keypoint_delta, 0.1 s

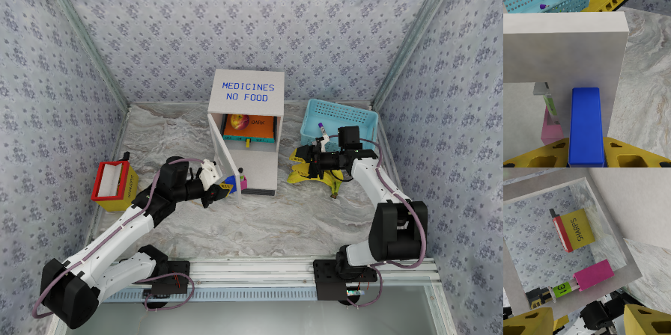R 137 770 465, -91 38 18, 31 90 -30, 39. L -73 752 378, 83 43 36, 39 -1 -92, 12. Camera 978, 0 86 50, 100 0 0

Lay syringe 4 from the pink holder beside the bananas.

R464489507503524485497493449 L495501499497499509507498487
